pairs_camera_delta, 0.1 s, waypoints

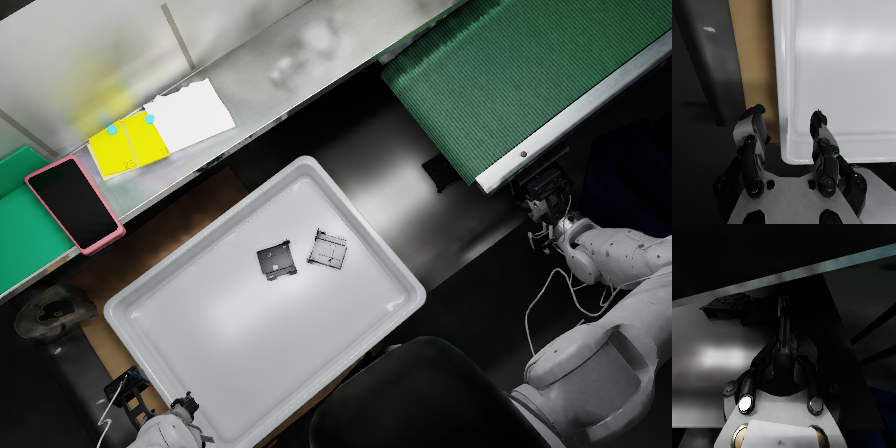R 394 -106 1334, -56 -70 44, 81 -57 13, 16. L -303 351 1140, -16 2 99, 78 -61 14, 58. Camera 1305, 0 -23 -97

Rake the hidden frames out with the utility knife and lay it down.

R: position x=-50 y=+35 z=-9 rotation rx=-0.3 ry=+0.1 rz=+0.4 grip=-16 | L: position x=+1 y=+0 z=+0 rotation rx=+0.1 ry=+0.0 rz=+0.2 grip=+1
